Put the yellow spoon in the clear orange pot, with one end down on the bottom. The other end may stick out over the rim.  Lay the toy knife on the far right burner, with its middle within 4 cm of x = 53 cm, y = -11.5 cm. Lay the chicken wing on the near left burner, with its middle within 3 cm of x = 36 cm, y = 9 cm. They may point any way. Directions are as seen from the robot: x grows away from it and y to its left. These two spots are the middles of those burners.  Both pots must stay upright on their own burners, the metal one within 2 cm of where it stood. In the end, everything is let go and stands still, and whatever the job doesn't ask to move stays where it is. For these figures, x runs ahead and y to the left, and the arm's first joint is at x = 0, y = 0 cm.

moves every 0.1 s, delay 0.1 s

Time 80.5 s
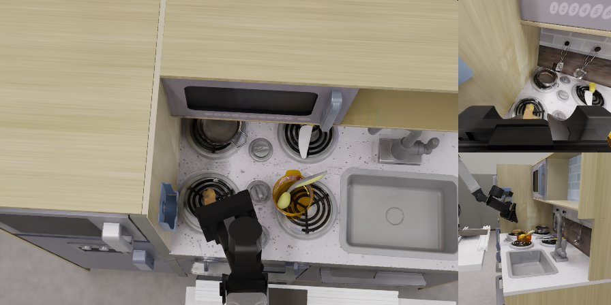C575 R495843321471548583593496536055

done
